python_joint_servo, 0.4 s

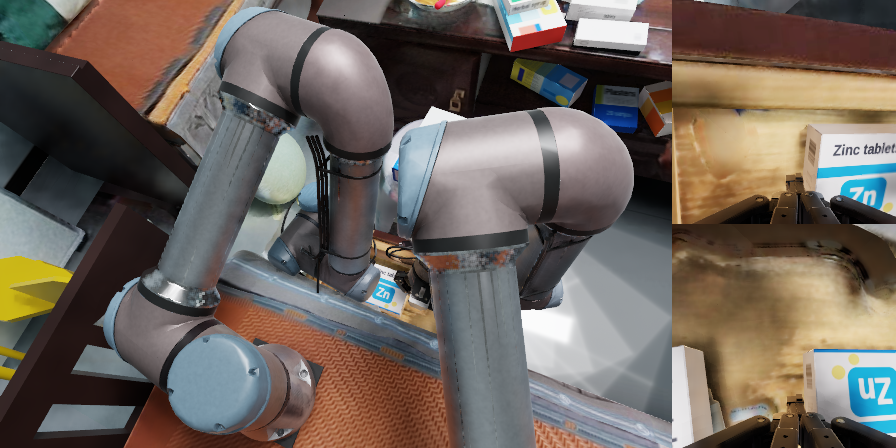R joints 115 -24 118 -177 -74 25, 304 115 145, -22 19 -96, 4 98 19, 0. L joints 80 -22 134 -193 -106 171, 304 258 159, -22 -24 -95, 5 -97 24, 1. Camera 66 -2 1217, 30 32 -90, 38 -91 -19
right.servo_j([1.999, -0.411, 2.054, -3.086, -1.297, 0.443])
right.gripper.move(0.000)
left.servo_j([1.403, -0.377, 2.344, -3.367, -1.850, 2.979])
left.gripper.move(0.001)

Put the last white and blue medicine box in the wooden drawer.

right.servo_j([2.095, -0.407, 1.963, -3.025, -1.287, 0.542])
left.servo_j([1.476, -0.544, 2.393, -3.231, -1.836, 3.054])
left.gripper.move(0.000)
